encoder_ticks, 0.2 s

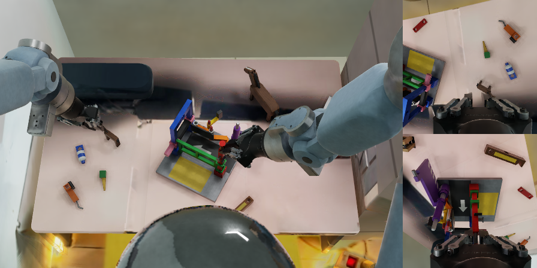R joints 58 70 -140 108 -70 -19 2, 464 -95 161, 34 50 -80, -82 57 1, 12. L joints -56 -69 132 -80 33 -32 -8, 547 184 165, 9 -25 -96, 27 94 -21, 18. Camera 5 8 1215, 43 -5 -90, -11 -99 0
2705,2844,451,3276,1247,1832,2067,12,1411,1265,3545,1142,2424,1683,1956,18

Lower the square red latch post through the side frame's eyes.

2695,2841,455,3272,1243,1832,2063,0,1411,1265,3545,1142,2424,1683,1956,19
